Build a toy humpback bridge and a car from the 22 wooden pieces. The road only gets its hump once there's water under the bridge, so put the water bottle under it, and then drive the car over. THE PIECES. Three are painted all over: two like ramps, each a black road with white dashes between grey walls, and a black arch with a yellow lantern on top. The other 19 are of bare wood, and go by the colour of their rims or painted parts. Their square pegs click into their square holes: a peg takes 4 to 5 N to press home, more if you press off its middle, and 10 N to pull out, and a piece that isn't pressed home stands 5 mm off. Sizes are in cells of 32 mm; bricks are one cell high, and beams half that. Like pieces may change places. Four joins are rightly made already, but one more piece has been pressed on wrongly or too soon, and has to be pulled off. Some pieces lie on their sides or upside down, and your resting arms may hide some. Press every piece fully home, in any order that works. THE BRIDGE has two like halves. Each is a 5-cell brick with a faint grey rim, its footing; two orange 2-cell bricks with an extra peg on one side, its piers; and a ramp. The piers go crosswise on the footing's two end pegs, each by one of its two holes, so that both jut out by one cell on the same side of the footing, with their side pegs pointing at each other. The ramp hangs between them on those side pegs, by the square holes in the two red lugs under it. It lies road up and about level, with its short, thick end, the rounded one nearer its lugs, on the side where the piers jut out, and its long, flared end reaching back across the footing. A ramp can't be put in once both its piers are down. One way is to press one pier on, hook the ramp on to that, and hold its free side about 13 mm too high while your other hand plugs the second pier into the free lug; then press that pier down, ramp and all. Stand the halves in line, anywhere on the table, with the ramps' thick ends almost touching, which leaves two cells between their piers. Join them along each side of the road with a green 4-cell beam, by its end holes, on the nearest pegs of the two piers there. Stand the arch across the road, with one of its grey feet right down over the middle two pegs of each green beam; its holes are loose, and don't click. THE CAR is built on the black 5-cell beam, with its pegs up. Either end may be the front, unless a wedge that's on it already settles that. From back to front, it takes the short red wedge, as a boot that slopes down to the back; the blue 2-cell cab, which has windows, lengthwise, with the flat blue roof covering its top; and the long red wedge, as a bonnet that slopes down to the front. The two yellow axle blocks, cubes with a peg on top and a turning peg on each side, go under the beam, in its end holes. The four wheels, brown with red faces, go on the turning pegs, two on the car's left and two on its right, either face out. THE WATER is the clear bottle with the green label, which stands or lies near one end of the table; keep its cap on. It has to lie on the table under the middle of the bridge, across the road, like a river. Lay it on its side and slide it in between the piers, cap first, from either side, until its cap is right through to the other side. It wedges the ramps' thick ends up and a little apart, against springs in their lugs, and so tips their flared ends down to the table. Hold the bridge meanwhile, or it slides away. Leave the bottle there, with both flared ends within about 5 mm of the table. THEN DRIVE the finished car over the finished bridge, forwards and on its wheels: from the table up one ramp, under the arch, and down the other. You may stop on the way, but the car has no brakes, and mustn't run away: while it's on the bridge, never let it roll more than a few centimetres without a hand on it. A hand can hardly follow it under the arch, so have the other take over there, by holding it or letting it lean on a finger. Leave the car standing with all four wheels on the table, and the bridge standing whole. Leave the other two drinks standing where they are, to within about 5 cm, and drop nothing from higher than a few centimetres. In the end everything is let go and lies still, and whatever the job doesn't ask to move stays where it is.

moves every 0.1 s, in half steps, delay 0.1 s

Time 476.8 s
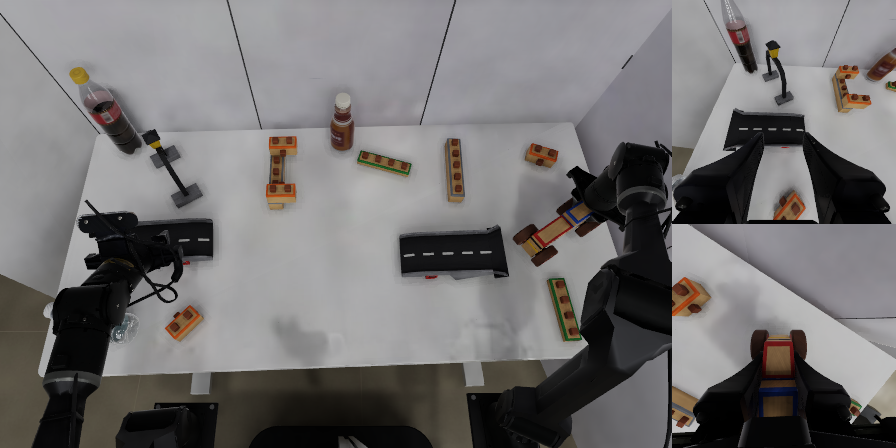C565 R631693349518598512552501415031 L421668325491569572599502510047

R509516494494504500490
R509510494496504500490
R509508496
R509508496
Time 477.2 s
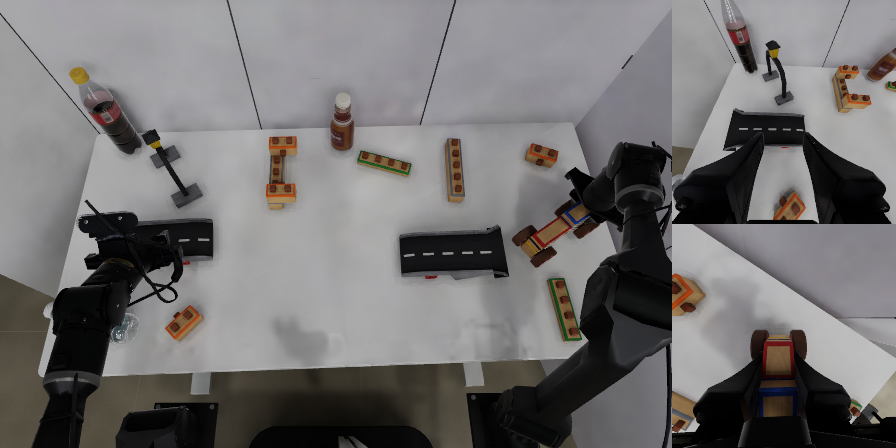C565 R631694349518598510552500415031 L421668325491569572599502510047

R509508494
R509506494
R509506494
R509506494
R509506494
R509506494
R509506496
R507506497
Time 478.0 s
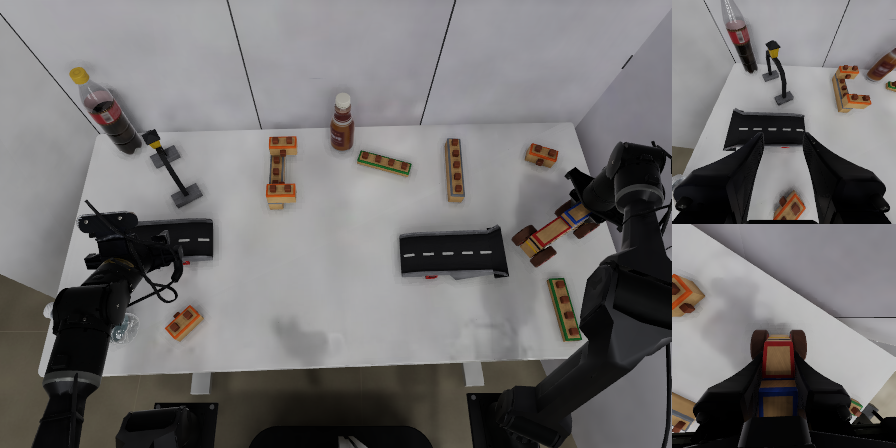C565 R631695349518598510552499414031 L421668325491569572599502510047

R506504498
R504500498
R504500498
R504500498
R504500498
R504500498
R504500498
R504500498
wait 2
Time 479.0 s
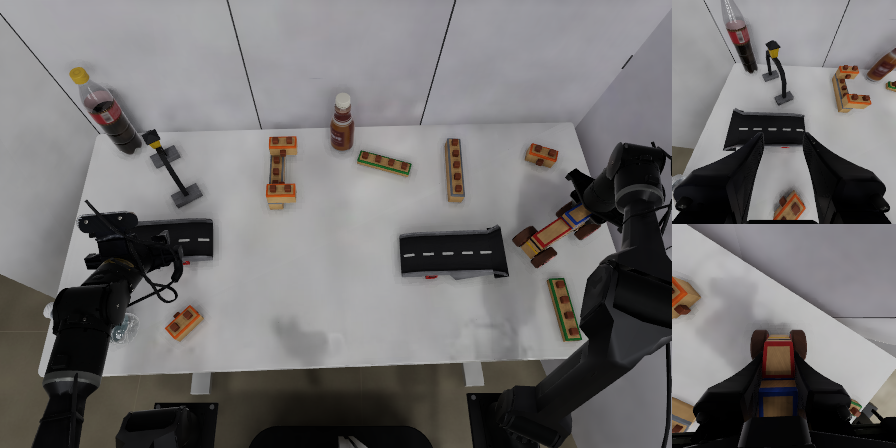C565 R632695348518598509551498414031 L421668325491569572599502510047

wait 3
R500506500
R501512502
R500512500
R500518500
R500520500
R500518500
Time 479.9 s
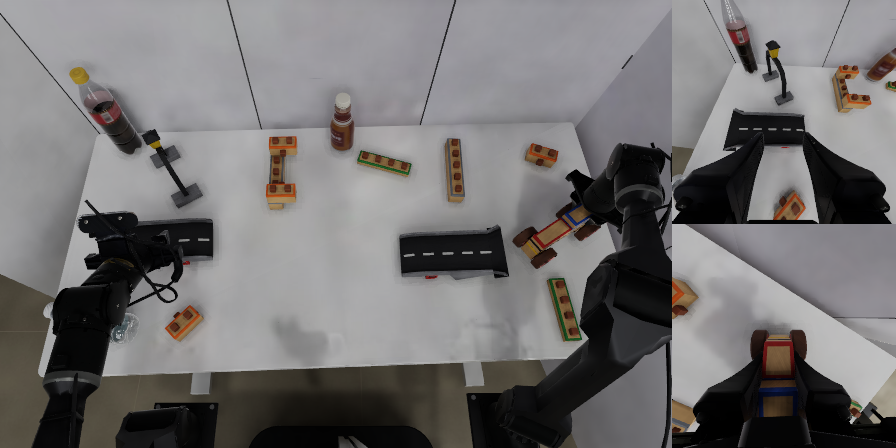C565 R632696348518598508551498414031 L421668325491569572599502510047

R498520501502500499490
R498522501
R498518501
R498512501
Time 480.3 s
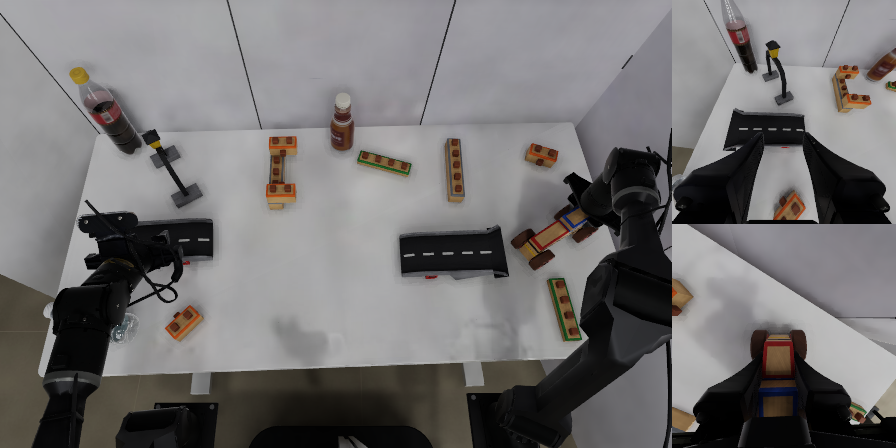C565 R632699348518598509550498414031 L421668325491569572599502510047

R498508501
R497508499500498500517
R497508499500498500517
R497506499500498500512
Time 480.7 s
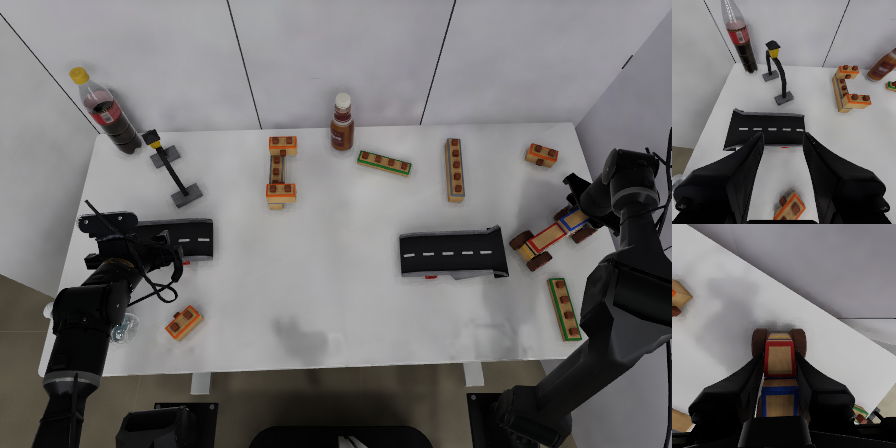C565 R632699348518598509550498414041 L421668325491569572599502510047

R497506499
R497506499
R497508499
R497506499
R497506499
R497508497
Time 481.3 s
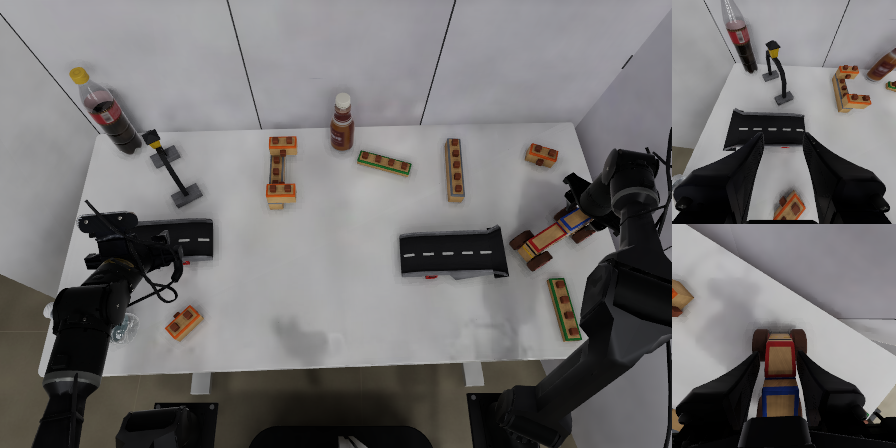C565 R633699349519598509551499414047 L421668325491569572599502510047

R497506497
R497506497
R497506497
R497506497
R497506497
R497504499
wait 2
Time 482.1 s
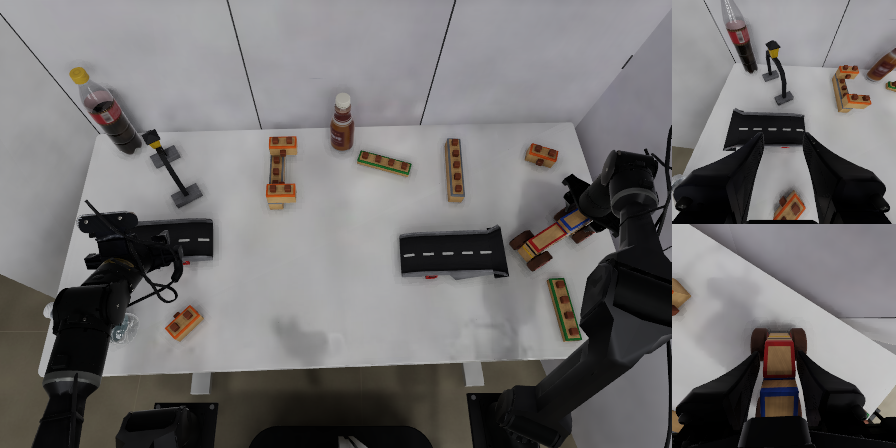C565 R632700348518598509551499414047 L421668325491569572599502510047

hold
R498474501507500497500 L509494527497502497500
R500446500513498495500 L517490552494504496500
R495440498513498495500 L525490572490506496500
R490448497509498496500 L530498579487504495500
R485462495506498500500 L532504578485504495500
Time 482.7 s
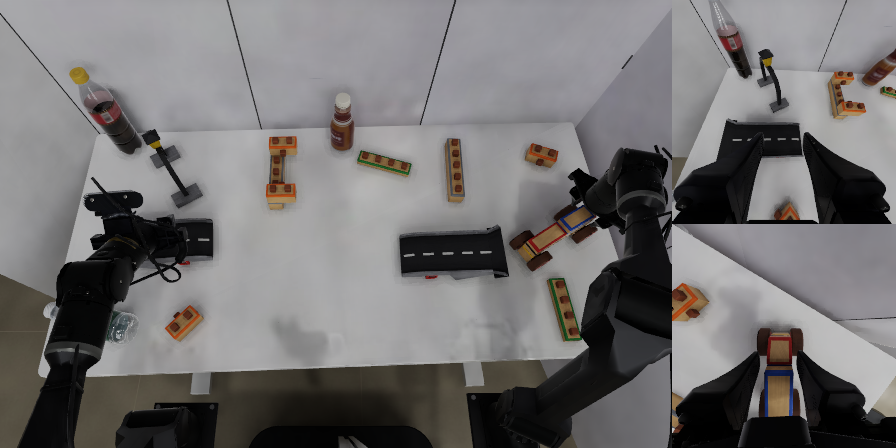C565 R632692348521597515551503414047 L424666334494570571600500508047

R487480495 L534506577488504496500
R489492494 L537512576486504497500
R490502496 L539516575487502499500
R490504496 L527514551489502500500
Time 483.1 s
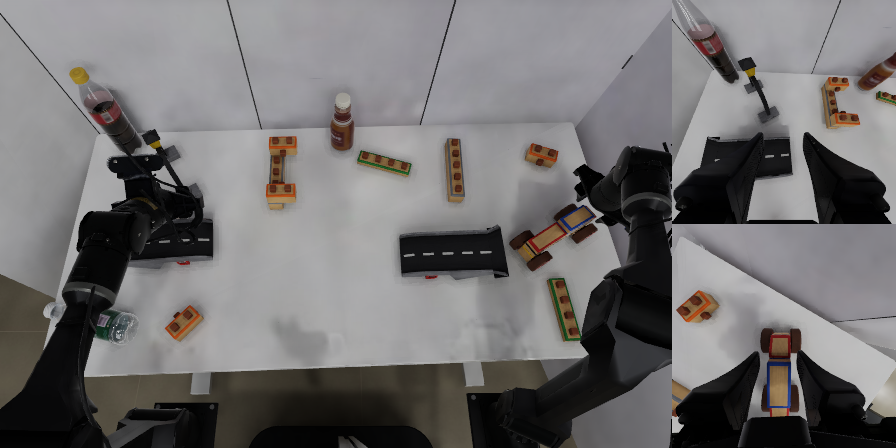C565 R632688348522596518551505414047 L430667347498575567600498505047

R490502497 L529518549491500499505
R490502497 L533522554491502499505
R490504497 L543526564488502498500
R490502497 L531522545491502499500
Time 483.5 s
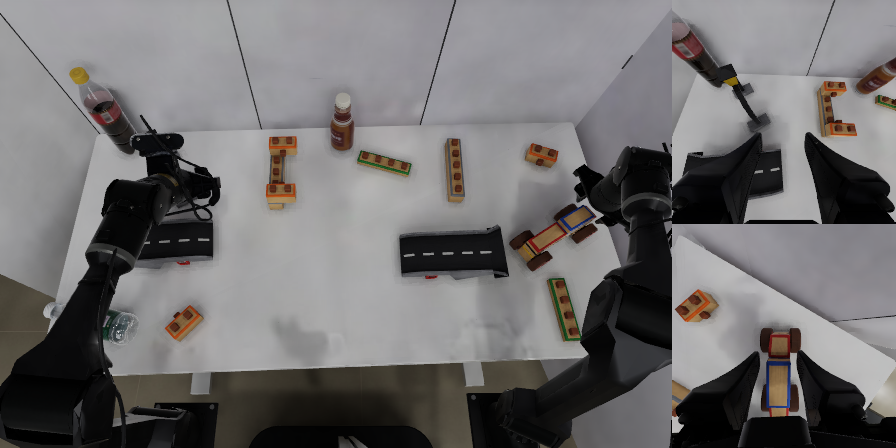C565 R632688348522596518551505414047 L436669357499577563600498504052

R490502497 L533526543491500499500
R490502497 L539530547490500502500
R490502497 L547536557490500502500
R490502497 L536530540492500501500
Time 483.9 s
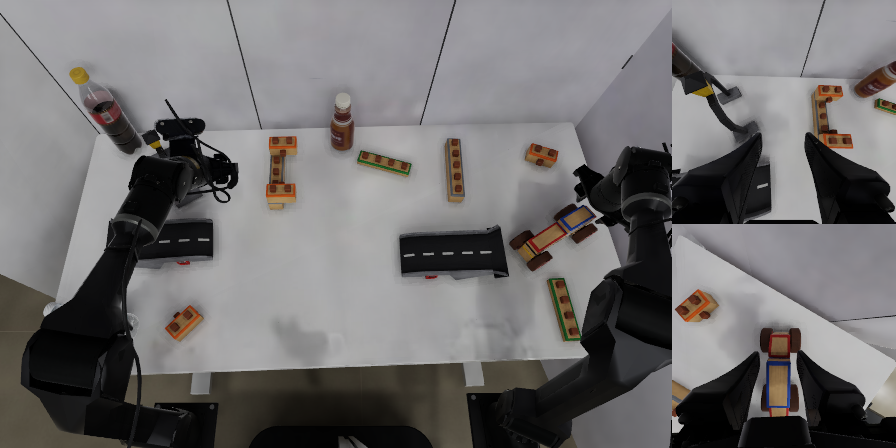C565 R632688348522596518551504414047 L442673366500580560600498503052

R491502499 L534534536492500501500
R494502500 L542538539490500502500
R496502502 L551544546490500502500
L537536532492500501500
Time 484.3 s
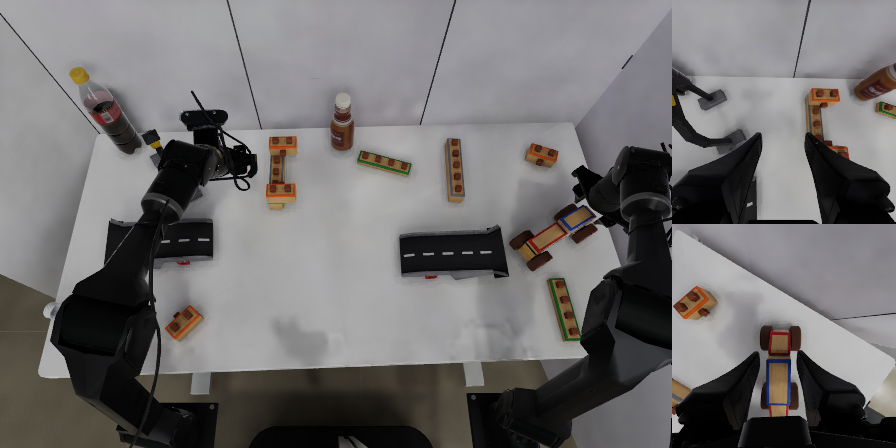C565 R631688347522596517551504414047 L449679374500582557600498502052

L537540528492500501500
L543544530493500503500
L551550535493500503500
L538540524493500503500
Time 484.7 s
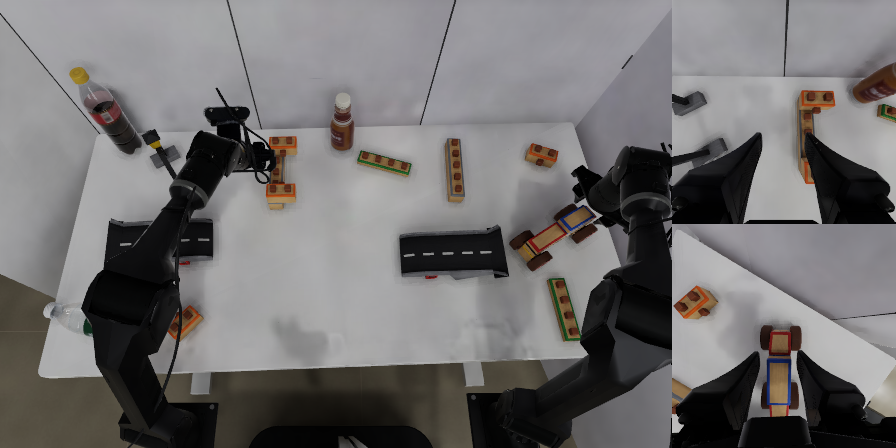C565 R631688348521596517551504414047 L456686380500584554600499502052

L531536518493500503500
L528532515494500502500
L528530515
L526530511494498502500
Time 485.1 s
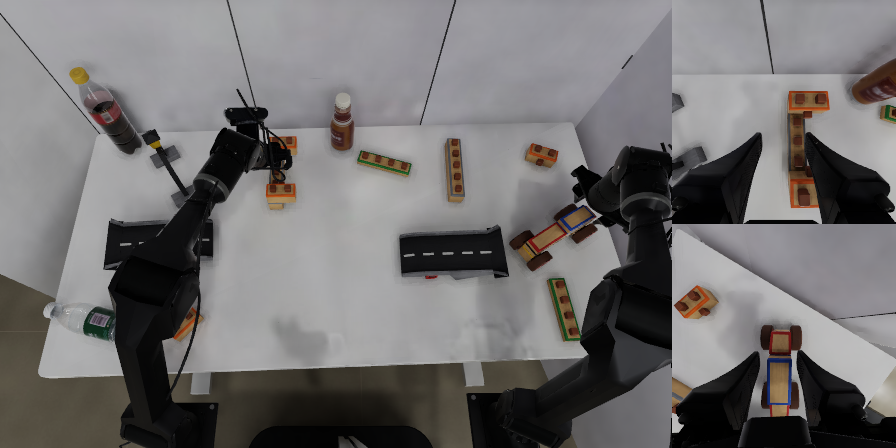C565 R631689348521596517551504414047 L462692383500585552600499501052

L518524508
L513518505
L510516504
L510514503
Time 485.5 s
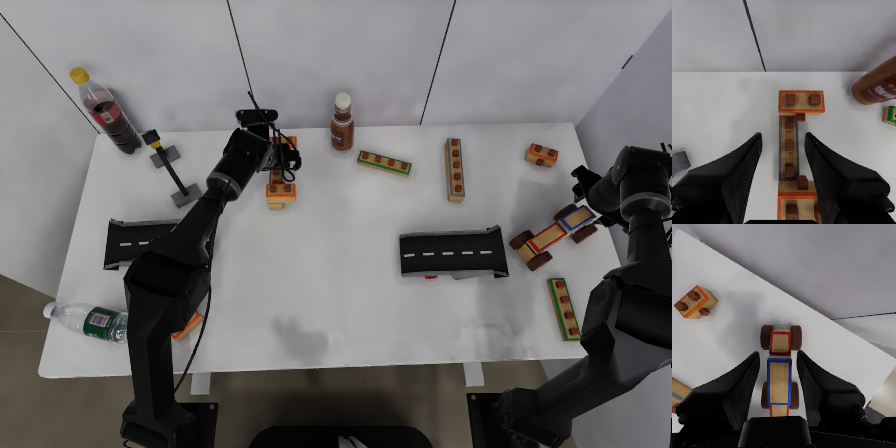C565 R631689348521596517551504414047 L466696385500586551600500501052

L512516502
L512516502497500503500
L512516504
L507510501
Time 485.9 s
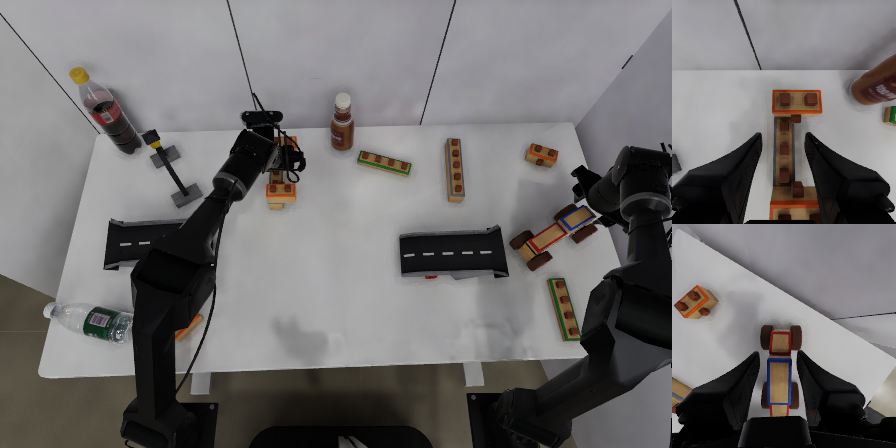C565 R631689348521596517551504414047 L468698386499586550600500501052

L504508498
L499504498
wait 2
L498502496
L498504496
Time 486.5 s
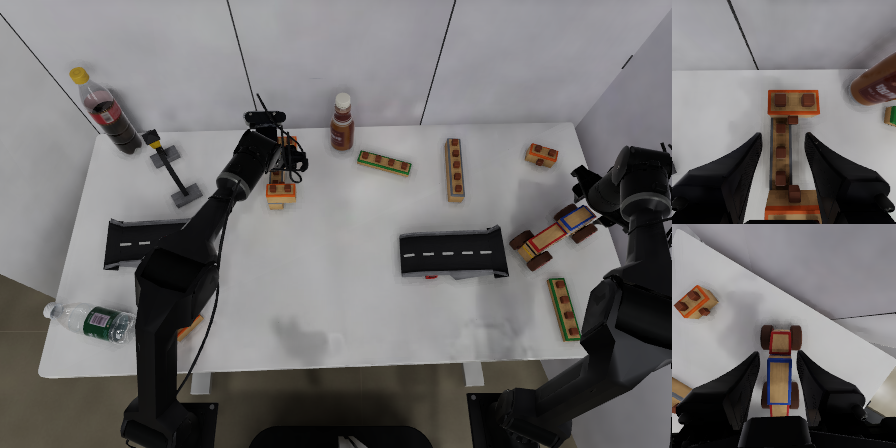C565 R631689348521596517551504414047 L469699386499586550600500501052

hold
hold
L495518509
L492530516502498504500
L490530517
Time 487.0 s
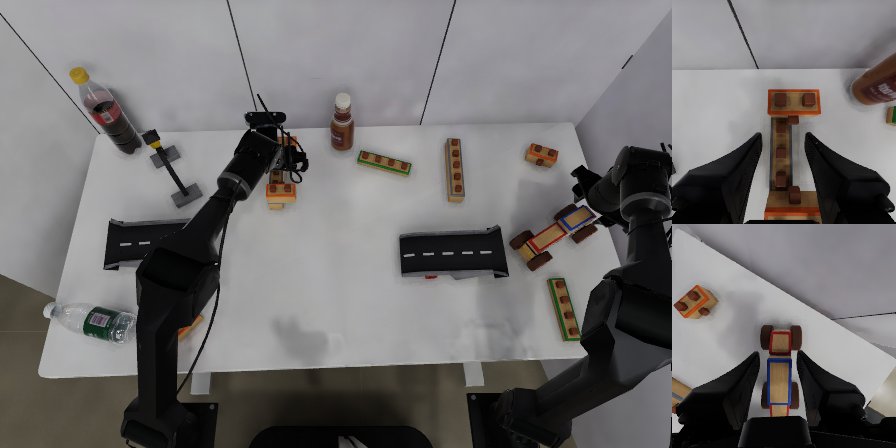C565 R631689348521596517551504414047 L469700386498587550600501501052

L492528518
L494522517
L494518517
L495510515
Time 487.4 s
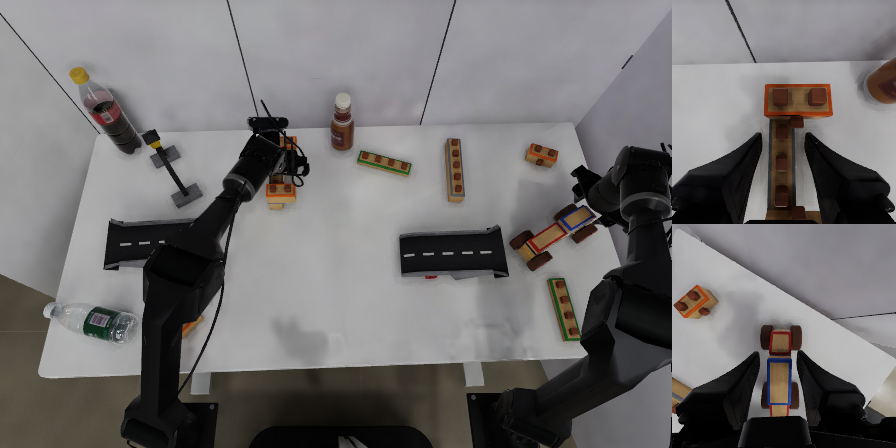C565 R631689348521596517551504414047 L469705388497587549600503501052

L495508515
L495508515
L495510515
L493512516
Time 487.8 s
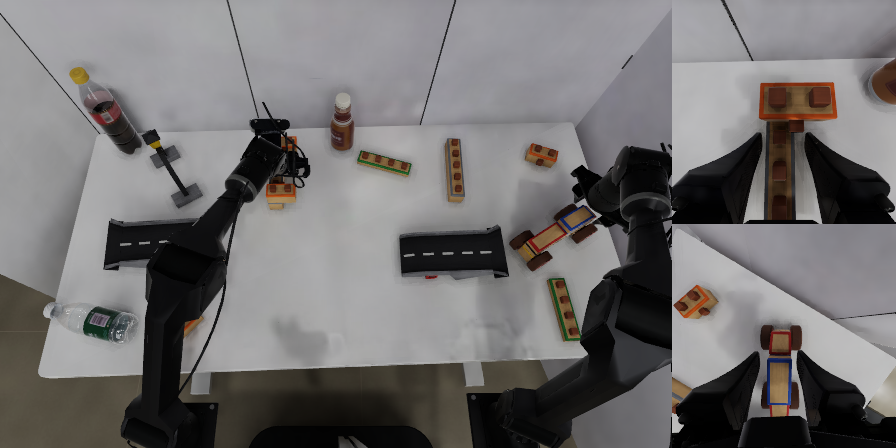C565 R631689348521596517551504414047 L469708389497587549600503501052

L495508513
L494504511
L493498509
L495496509
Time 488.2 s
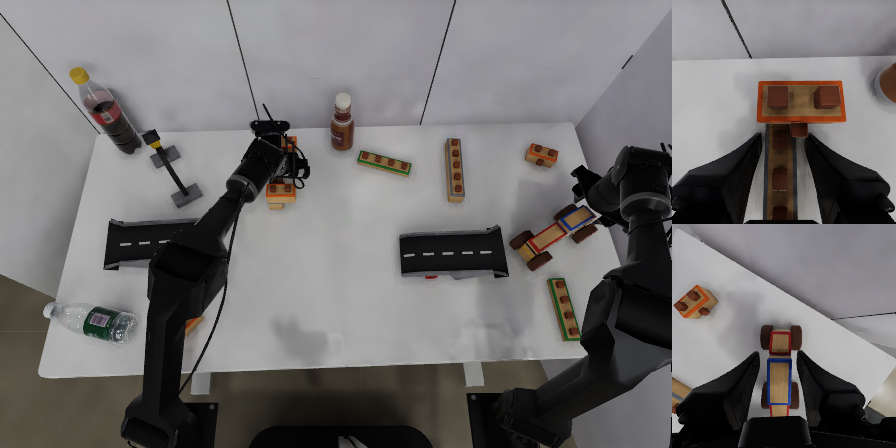C565 R631689348521596517551504414047 L468710389497587549600503501052

L495496509
L495496509
L495496509
L494498507
L494498507
L494498507
L494498507
L494498507
L494498507
L496498506
L497498503
hold
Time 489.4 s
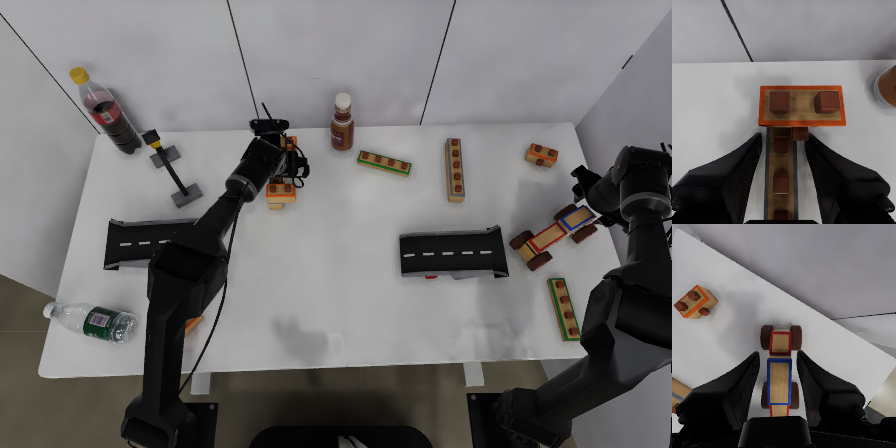C565 R631689348521596517551504414047 L468709390497586550600503501052

hold
L498500501500500500468
L498500501500500500468
L500500500500500500481
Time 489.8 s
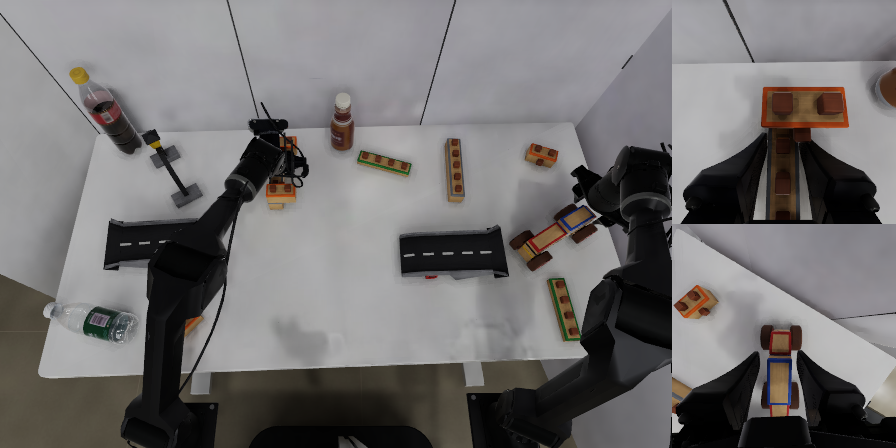C565 R631689348521596517551504414047 L468709390497586550600502502035

L500500500500500500489
L500500500500500500489
L500500500500500500489
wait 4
R493478488505498496507 L504476498500502500490
R486456477510498494507 L507450495500504500490
R480436461515498494511 L522450491503516501490
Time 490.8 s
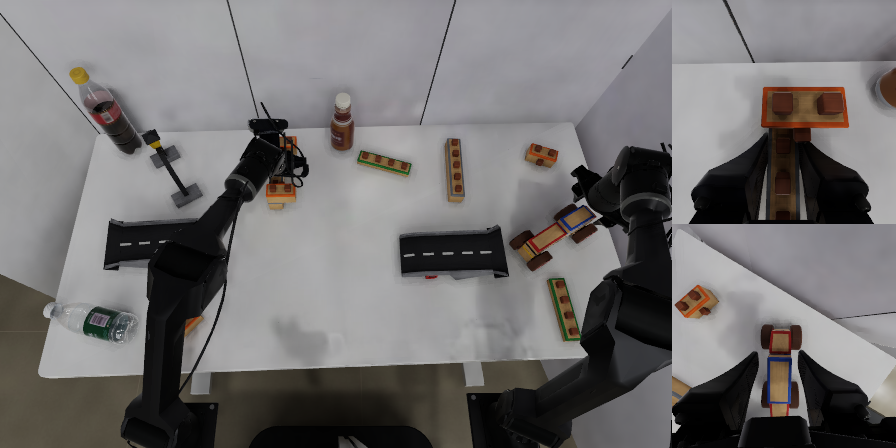C565 R630687347521596518552505414052 L468709390497586550600503502031

R479428453519498492508 L540454486505524502490
R479436454519496492500 L550462484506528500490
R476440451519496492507 L559468480509532501490
R474444448519496492507 L563470479511534500490
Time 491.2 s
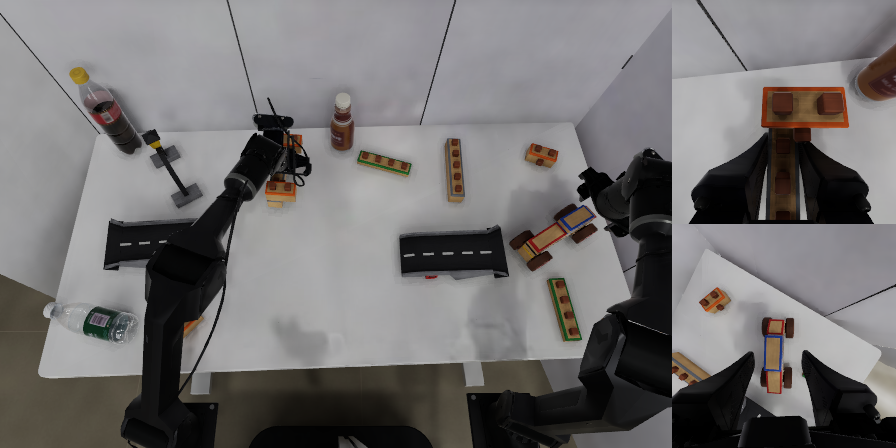C565 R627676340525593527553510416062 L471705389500586551599505491031

R470442443520496492500 L563468479513534499490
R461448447521488489508 L567464475514538498490
R450452451521480489508 L572462471515540500490
R459466467518480491500 L559464476513532499490
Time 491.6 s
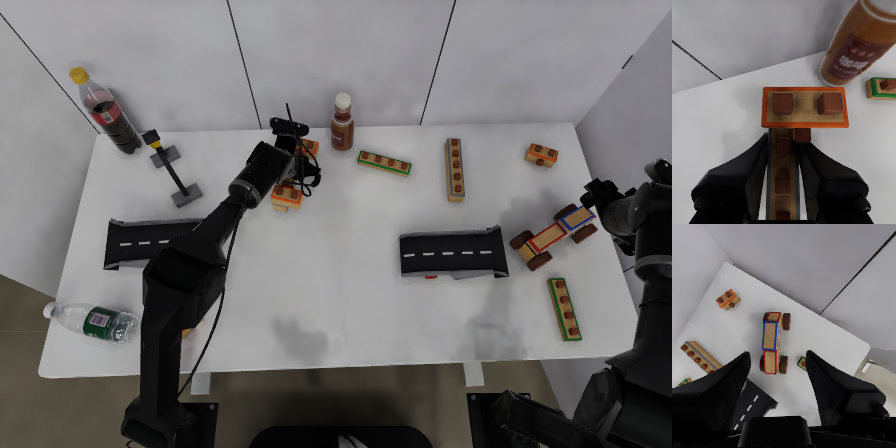C565 R621666331528589537557516419072 L480703386509584554596507473031

R456480488513472490508 L562462472515534500490
R450490505509464490507 L566460467519538499490
R443494513508458488500 L573458457522544502490
R439494514509456485500 L578454453524546501490
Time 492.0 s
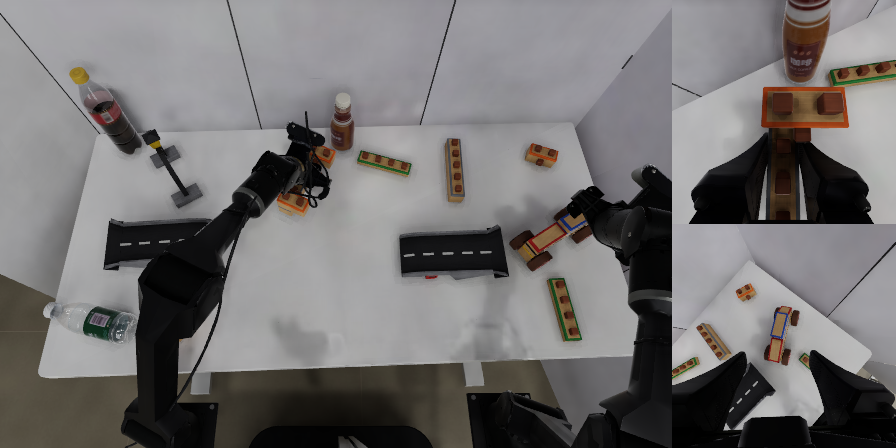C565 R614663329525585547570518431080 L488701381518581556589511455031

R438492512509454485500 L575452450527546502490
R440492512511454485500 L572452449529544501490
R439492510511454485500 L567450447529544503490
R438492508511456485500 L564450446531542502490
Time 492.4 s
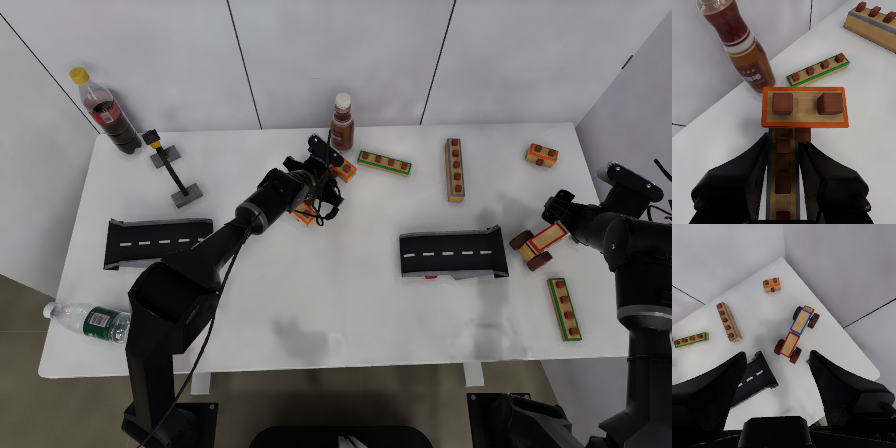C565 R604662331518581556587514452080 L499697373531575559574520436031

R439492505513456484500 L558450442532540504490
R441492503513456484500 L556450441534540504490
R440492501513458484500 L545464430527538508490
R441490498516458485500 L535478421522538512490
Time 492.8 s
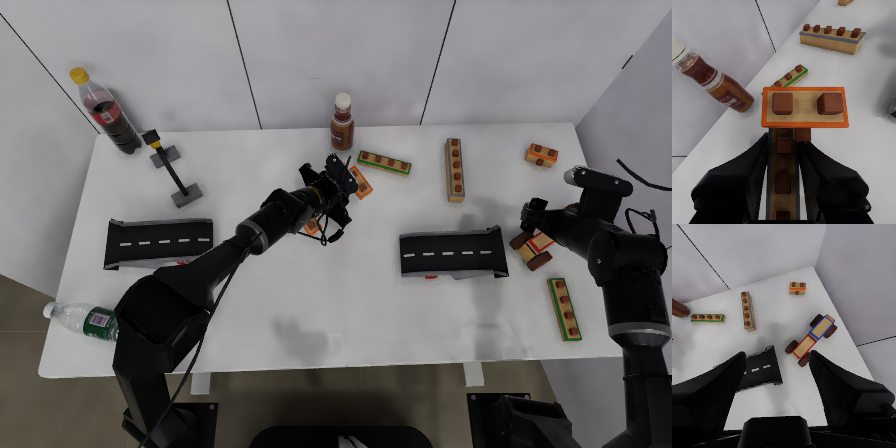C565 R594660331509577563597508477080 L507693364542568561557533424031

R461492499513472488500 L523484439513526510490
R462494498513472490500 L517492437509526511490
R460494497513470488500 L514496429507528512490
R462494496511472489500 L512496435507524512490
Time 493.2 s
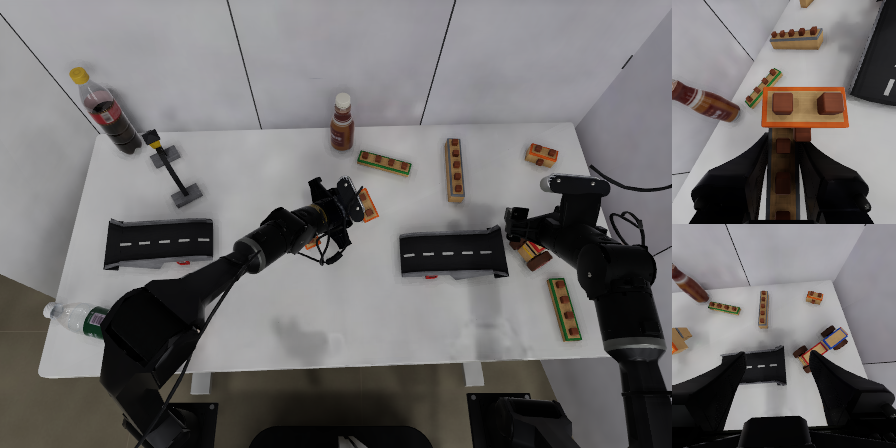C565 R586659331501573568600502495080 L509693353546568557540541418031

R457492494513470488500 L518470471519516499490
R451492492516468487500 L524444505528506484490
R445490488519462484500 L525418529538500476490
R445490486519460484500 L524404538543496474490
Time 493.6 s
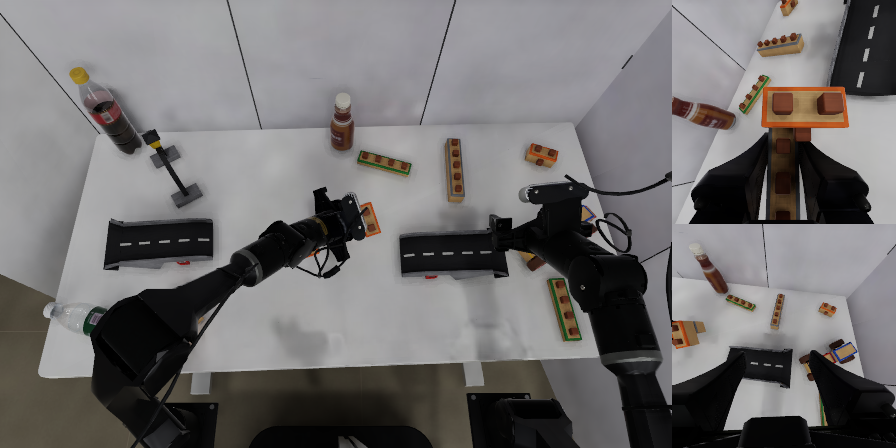C565 R579658330493570571599495514080 L512691349550564558533548419031

R444490484521460483500 L519400536543494474490
R446490483521460483500 L513402531544494476490
R448490483522462485500 L505440491532502493490
R449490480522464485500 L504476451523512508490
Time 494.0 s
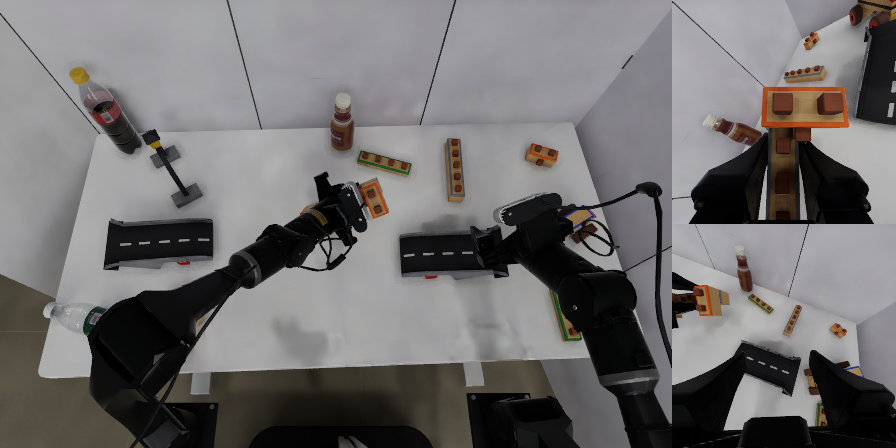C565 R570657327482564575592483536080 L514680355556544570541560431031

R464492485518474491500 L505494444515514516490
R465492484520474490500 L502502436514518518490
R462490481521472487500 L497502430515518522490
R455490475524466486500 L493490429525518520490
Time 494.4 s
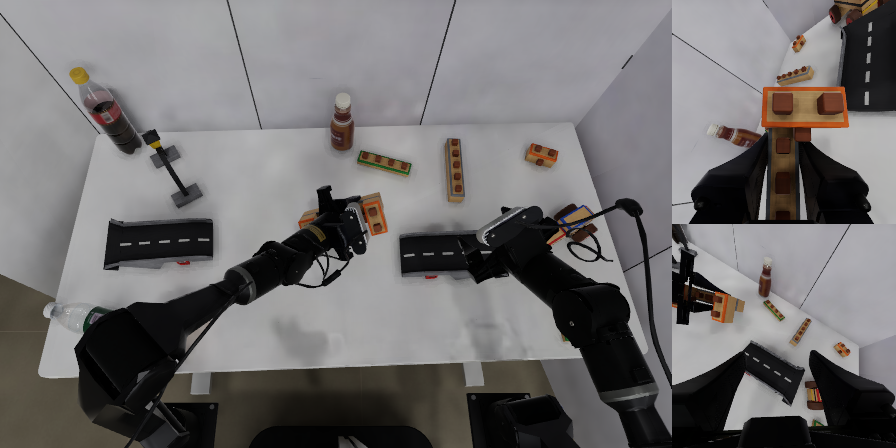C565 R563656325473559576582473550080 L514681346558545568527568432031

R454490471526466485500 L493476434535518518490
R456490471528464484500 L486466443540514514490
R455490469528466484500 L482462445544514512490
R457490468530466483500 L477464449542512513490
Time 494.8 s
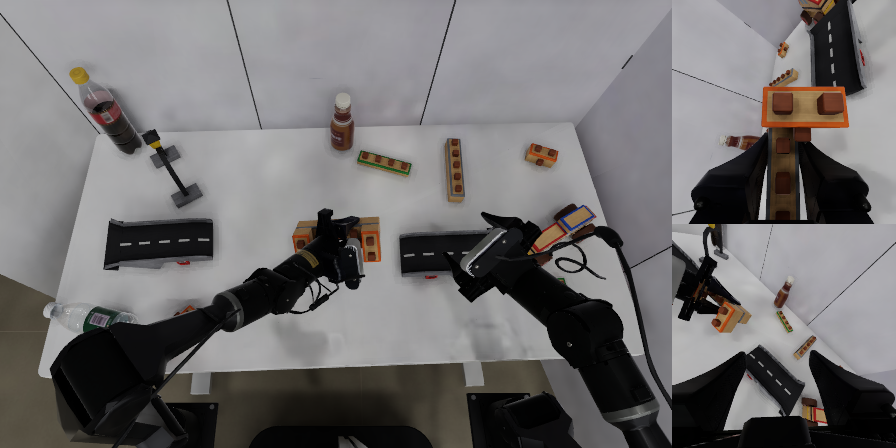C565 R555655320462552576567459562081 L513681335560541569511581443031

R460490466531468485500 L473468450542510513490
R465490467533468485500 L474470457538506515490
R464490465533468486500 L474472463535504512490
R465490462533470486500 L476474473528502510490
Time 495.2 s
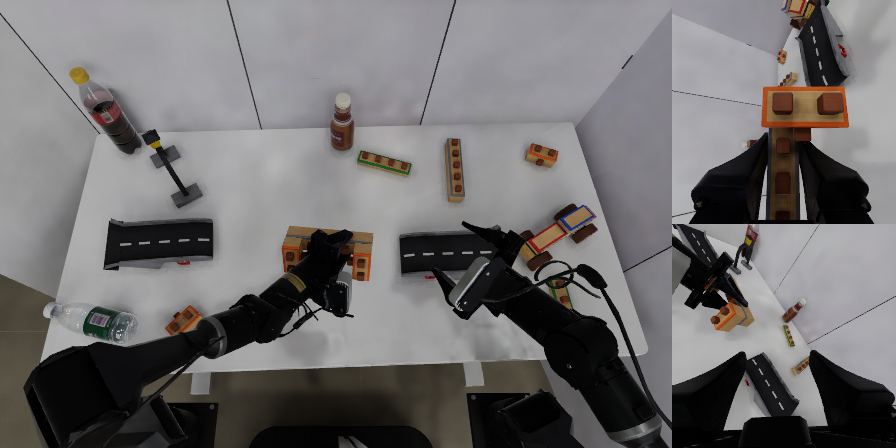C565 R547653314451544575549443566081 L509678327562532572499592460031

R467492462534470488500 L478478479525500507490
R472492462534472488500 L486480486516500502490
R473494461535472486500 L493482494510500498490
R475492460536472488500 L497484497505500496490
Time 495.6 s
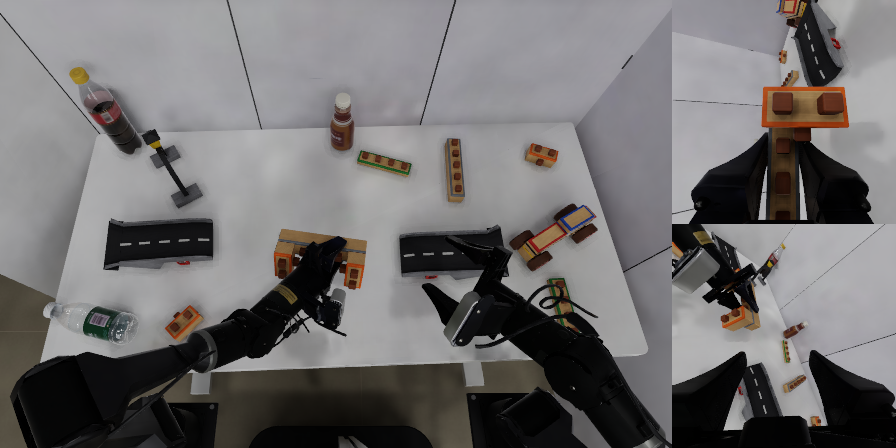C565 R541651307440535572531427561081 L506677324561528574493595470031

R477494460535474490500 L499484498
R481494458537474491500 L499484498
R483494459537476491500 L499486498
R483502464537476489500 L499484498
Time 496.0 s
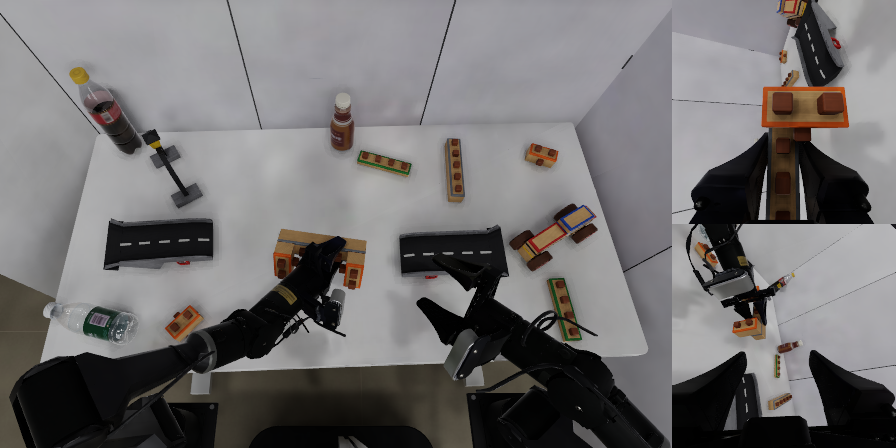C565 R537650300430526567515414549081 L506677324561528574493595470031

R482510466536478488500 L499484498
R484540483519484484500 L499486498
R484564498502490480500 L499486498
R485578506491494478500 L497484499
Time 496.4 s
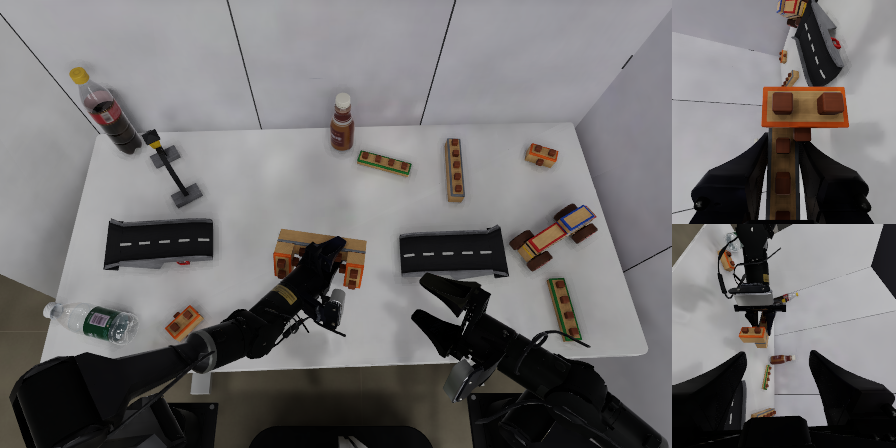C565 R533653295424523561501407536081 L506677324561528574493595470031

R489542522497502493500 L497484499
R494502533507510508500 L497486499
R501458540520516522500 L499486498
R507436543527518528500 L497486499
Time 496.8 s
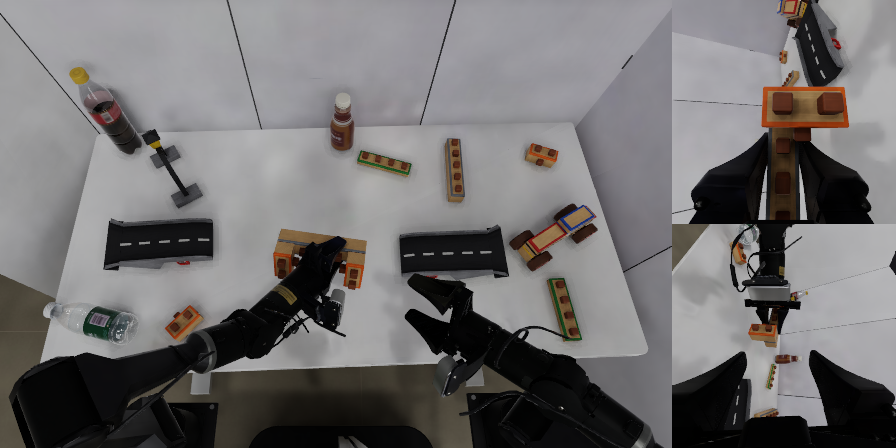C565 R531658297425525561497407535081 L506676324561528574493595470031

R510438539527518528500 L497486499
R509448537523516525500 L497486499
R496500528507508508500 L497486499
R484546519495500493500 L497486499
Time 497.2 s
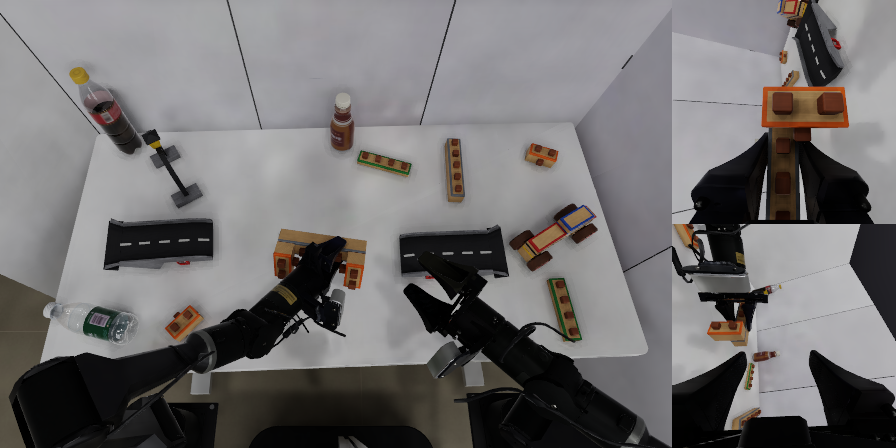C565 R532648303429506570513403522081 L506676324561527574493595470031

R476582514484496483500 L499488498
R485564510487498488500 L499492498
R479556517493498494500
R471554525
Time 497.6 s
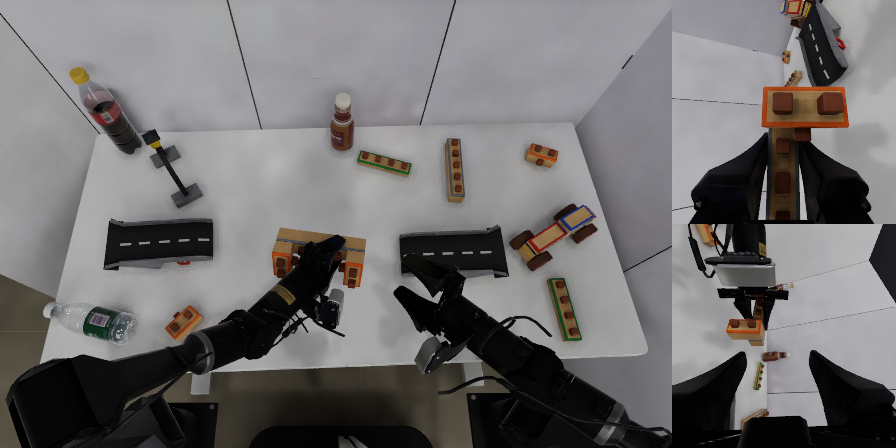C565 R528657305428516568505404528081 L505675324561526575495596471031

R467556524503498501500
R467550515503496503500
R469540504502492506500
R473532498500492506500
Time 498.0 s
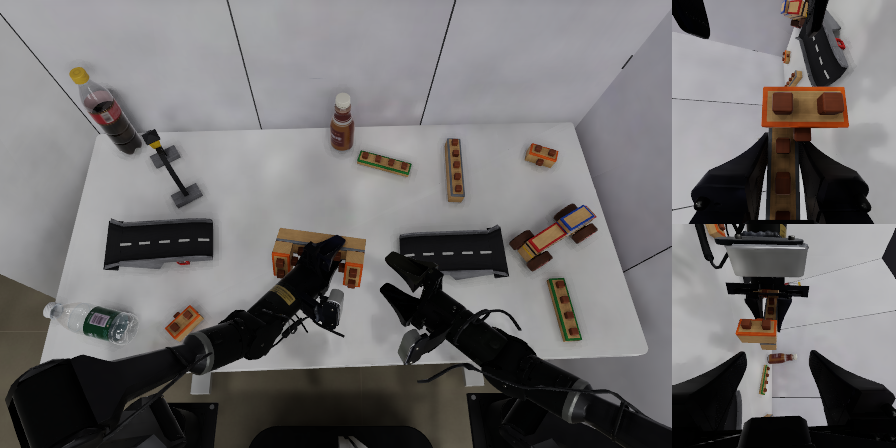C565 R523666309428518567503404528081 L505675323561526575495596472031

R476528495499492507500
R484518493500494506500
R488514492500494506500
R489514489500494504500
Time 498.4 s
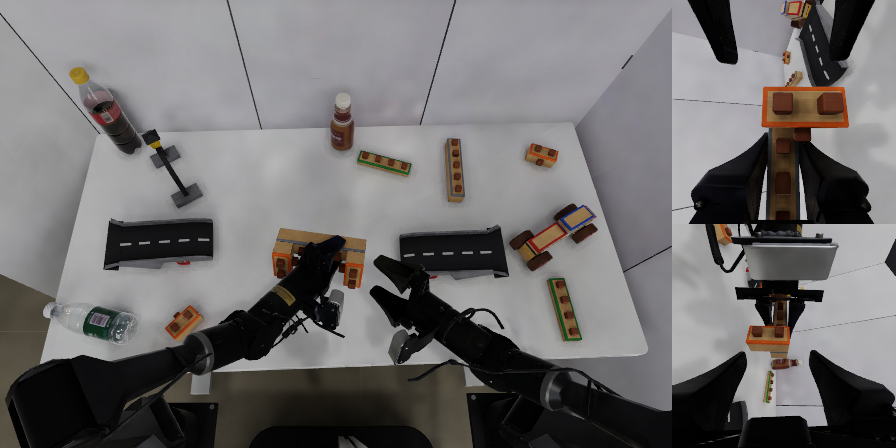C565 R519671309426517565503404529081 L505675323562525575495596472031

R489516489498494505500
R491518489497494503500
R491518489497492503500
R491516489497492503500
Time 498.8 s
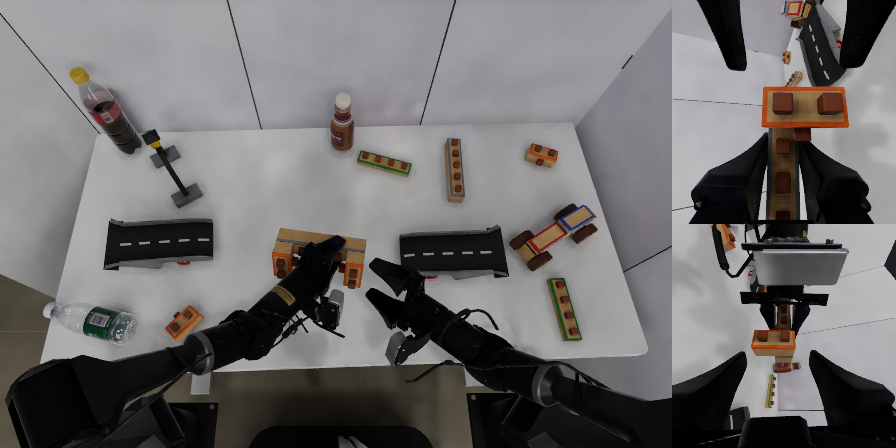C565 R517673309424517563503405530081 L505675323562525575495596472031

R494512490498494505500
R500506494
R503504497
R503504497
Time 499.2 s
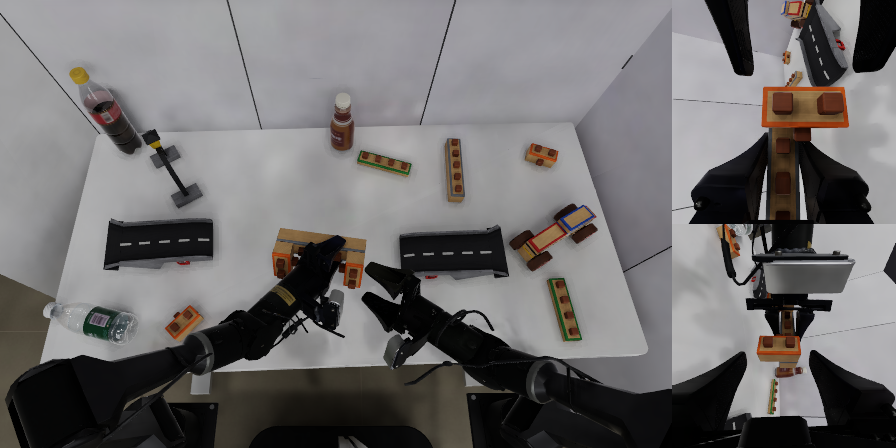C565 R516674308422516560503405530081 L505675323562525575495596472031

R505504496
R505504496
R505504496
R505504496
R505504496
R505504496
R503504497
R503504497
R504502498
